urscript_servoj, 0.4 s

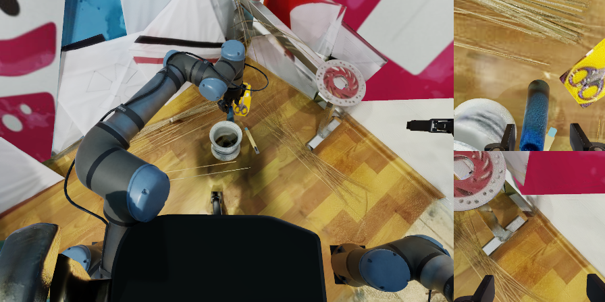R joints -74 -55 -110 -77 83 14, 382 -544 425, 49 -2 -87, -1 -100 1, 88. L joints -118 -134 -56 -82 89 -73, 619 -9 144, 0 0 -100, 71 -71 0, 56. Camera 73 3 986, 37 1 -93, 1 -100 0
servoj([-1.2925, -0.9652, -1.9284, -1.3467, 1.4412, 0.2466]) # right
rq_move(0) # right
servoj([-2.0626, -2.3311, -0.9755, -1.4319, 1.5545, -1.2814]) # left
rq_move(91) # left

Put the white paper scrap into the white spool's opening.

servoj([-2.0626, -2.3257, -0.9519, -1.4612, 1.5545, -1.2814]) # left
rq_move(85) # left
